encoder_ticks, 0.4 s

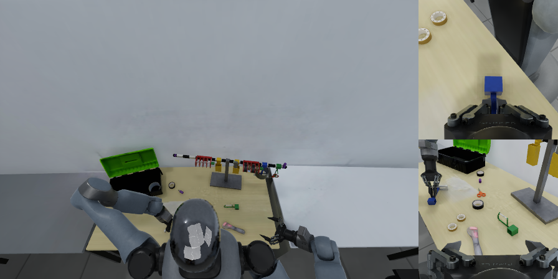R joints -145 55 99 125 44 3 -67, 184 -321 202, 47 67 -57, 82 -58 0, 103. L joints 121 42 -41 -121 -28 -8 27, 199 169 15, -27 -40 -87, -83 56 0, 10. Camera -111 -51 1242, 68 2 -74, 0 -100 -3
394,2672,3172,3470,2546,2077,1281,103,3422,2527,1577,672,1731,1954,2353,10

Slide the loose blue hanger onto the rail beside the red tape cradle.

394,2672,3172,3470,2546,2077,1281,103,3311,2487,1595,627,1705,1959,2432,0
